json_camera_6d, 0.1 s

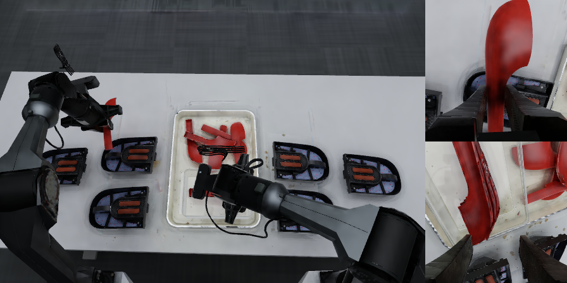R 68 119 767, 16 17 97, 23 -96 13, 54. L -298 -43 839, 17 32 93, 97 -21 -10, 22. Camera 856, -2 -43 -90
{"right": {"position": [0.068, 0.119, 0.767], "rotation": [-0.959, -0.204, 0.195, 0.232, -0.963, 0.134], "gripper": 0.054}, "left": {"position": [-0.298, -0.043, 0.839], "rotation": [-0.159, -0.924, 0.348, 0.973, -0.207, -0.104], "gripper": 0.022}}

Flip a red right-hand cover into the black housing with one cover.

{"right": {"position": [0.039, 0.146, 0.767], "rotation": [-0.980, -0.007, 0.199, 0.034, -0.990, 0.134], "gripper": 0.055}, "left": {"position": [-0.331, -0.029, 0.834], "rotation": [-0.379, -0.846, 0.375, 0.905, -0.424, -0.042], "gripper": 0.000}}
